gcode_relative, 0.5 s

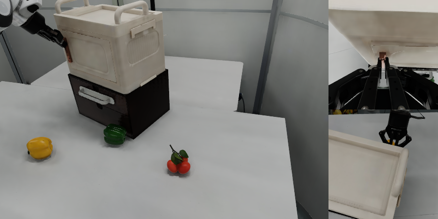R 811 193 356, 63 -11 -77, -16 -99 1, 9. Camera 144 -568 662, 74 38 -56, 42 -90 -5

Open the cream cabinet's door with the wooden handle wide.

G91 G1 X-53.8 Y-3.7 Z0.2 A0.3 B0.0 C12.2 S0.0
